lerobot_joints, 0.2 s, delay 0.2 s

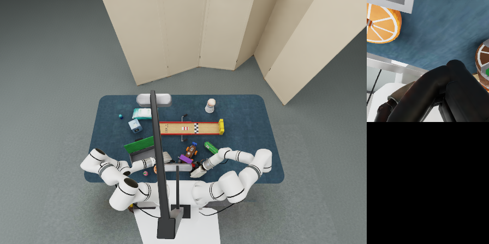R joints 29 -88 33 -98 -70 -44 -170, 190 -80 35, 60 14 -79, -75 44 -50, 22, tips -17 97 116, -34 122 143, -32 80 87, -42 81 67, -56 83 55. L joints -39 -81 9 -100 105 45 0, 168 82 72, -54 -39 -74, 58 -82 1, 23, tips -4 96 116, 13 122 144, 18 80 84, 35 78 77, 50 82 63. Camera -43 -29 1260, 43 1 -90, -2 -100 -2
{"right_j1.pos": 29.3, "right_j2.pos": -88.0, "right_j3.pos": 33.5, "right_j4.pos": -98.2, "right_j5.pos": -69.6, "right_j6.pos": -43.6, "right_j7.pos": -169.9, "right_grip.pos": 22, "right_thumb_x.pos": -16.8, "right_thumb_y.pos": 96.6, "right_thumb_z.pos": 116.4, "right_index_x.pos": -34.3, "right_index_y.pos": 121.7, "right_index_z.pos": 143.2, "right_middle_x.pos": -32.1, "right_middle_y.pos": 80.3, "right_middle_z.pos": 86.8, "right_ring_x.pos": -42.3, "right_ring_y.pos": 81.3, "right_ring_z.pos": 67.0, "right_little_x.pos": -56.3, "right_little_y.pos": 83.5, "right_little_z.pos": 54.5, "left_j1.pos": -39.3, "left_j2.pos": -80.7, "left_j3.pos": 9.4, "left_j4.pos": -99.5, "left_j5.pos": 105.1, "left_j6.pos": 45.3, "left_j7.pos": 0.2, "left_grip.pos": 22, "left_thumb_x.pos": -4.0, "left_thumb_y.pos": 95.7, "left_thumb_z.pos": 116.5, "left_index_x.pos": 13.2, "left_index_y.pos": 121.8, "left_index_z.pos": 144.4, "left_middle_x.pos": 18.2, "left_middle_y.pos": 80.2, "left_middle_z.pos": 84.3, "left_ring_x.pos": 35.1, "left_ring_y.pos": 78.4, "left_ring_z.pos": 76.8, "left_little_x.pos": 50.1, "left_little_y.pos": 82.4, "left_little_z.pos": 63.2}

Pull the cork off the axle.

{"right_j1.pos": 29.3, "right_j2.pos": -88.0, "right_j3.pos": 33.5, "right_j4.pos": -98.2, "right_j5.pos": -69.6, "right_j6.pos": -43.6, "right_j7.pos": -169.9, "right_grip.pos": 5, "right_thumb_x.pos": -17.0, "right_thumb_y.pos": 96.3, "right_thumb_z.pos": 116.9, "right_index_x.pos": -34.3, "right_index_y.pos": 121.4, "right_index_z.pos": 143.1, "right_middle_x.pos": -32.1, "right_middle_y.pos": 80.3, "right_middle_z.pos": 86.7, "right_ring_x.pos": -42.3, "right_ring_y.pos": 81.3, "right_ring_z.pos": 67.0, "right_little_x.pos": -56.3, "right_little_y.pos": 83.5, "right_little_z.pos": 54.5, "left_j1.pos": -39.0, "left_j2.pos": -91.7, "left_j3.pos": 13.6, "left_j4.pos": -84.1, "left_j5.pos": 111.5, "left_j6.pos": 48.9, "left_j7.pos": -5.9, "left_grip.pos": 6, "left_thumb_x.pos": -3.9, "left_thumb_y.pos": 95.3, "left_thumb_z.pos": 117.3, "left_index_x.pos": 13.2, "left_index_y.pos": 121.9, "left_index_z.pos": 144.5, "left_middle_x.pos": 18.2, "left_middle_y.pos": 80.2, "left_middle_z.pos": 84.3, "left_ring_x.pos": 35.1, "left_ring_y.pos": 78.4, "left_ring_z.pos": 76.8, "left_little_x.pos": 50.1, "left_little_y.pos": 82.4, "left_little_z.pos": 63.2}
